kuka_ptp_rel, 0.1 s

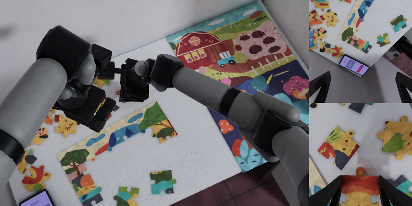R joints -43 7 -49 -64 2 40 -46, 553 39 39, 14 44 -89, 95 -30 0, 49. L joints -99 42 -78 -93 84 82 -19, 395 147 315, -2 -3 -100, -69 -73 3, 89. Camera 46 102 1095, 39 -12 -91, -28 -96 0

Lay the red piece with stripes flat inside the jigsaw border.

R: PTP_REL {A1 0.01, A2 0.02, A3 0.00, A4 -0.05, A5 0.00, A6 0.02, A7 -0.04}
R: GRIP(43.9)
L: GRIP(89.2)
